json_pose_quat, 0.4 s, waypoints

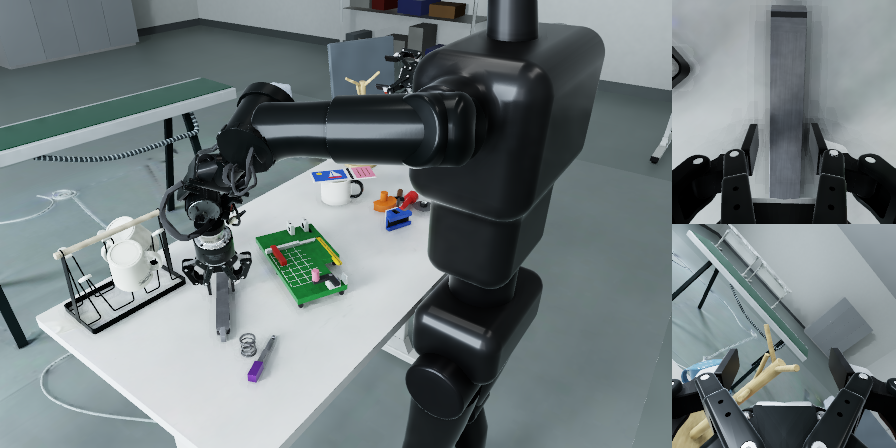R 510 -477 315, 99 16 -2, 12 -69 72, 87. L 456 238 19, 19 -17 -97, -67 -74 0, 45. Camera -257 801 704, 50 -69 -52, -81 -59 0
{"right": {"position": [0.510, -0.477, 0.315], "rotation": [0.221, 0.634, 0.327, 0.665], "gripper": 0.087}, "left": {"position": [0.456, 0.238, 0.019], "rotation": [0.044, 0.926, -0.355, 0.122], "gripper": 0.045}}

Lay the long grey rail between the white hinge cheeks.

{"left": {"position": [0.456, 0.235, 0.019], "rotation": [0.050, 0.923, -0.360, 0.123], "gripper": 0.000}}
